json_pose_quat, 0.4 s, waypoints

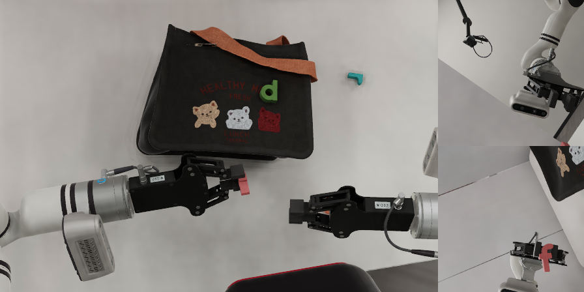R 206 -60 260, 21 97 -8, -35 0 -94, 16. L 266 9 239, 0 -100 0, -55 0 -83, 15. Camera 100 59 1038, 26 -4 -97, -17 -99 0
{"right": {"position": [0.206, -0.060, 0.260], "rotation": [0.677, -0.706, 0.203, 0.044], "gripper": 0.016}, "left": {"position": [0.266, 0.009, 0.239], "rotation": [0.205, 0.204, -0.676, 0.677], "gripper": 0.015}}

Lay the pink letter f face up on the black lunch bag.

{"right": {"position": [0.243, -0.010, 0.249], "rotation": [0.678, -0.707, 0.199, 0.039], "gripper": 0.015}, "left": {"rotation": [0.205, 0.203, -0.676, 0.678], "gripper": 0.000}}
